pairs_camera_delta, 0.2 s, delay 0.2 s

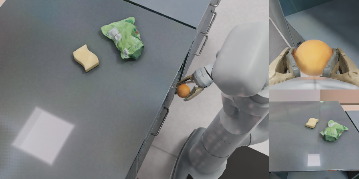R 232 11 1618, -78 55 30, -45 -82 35, 63. Camera 1602, 0 -40 -92

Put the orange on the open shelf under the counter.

position x=-52 y=-2 z=+35 rotation rx=-0.4 ry=+1.5 rz=+3.8 grip=-41
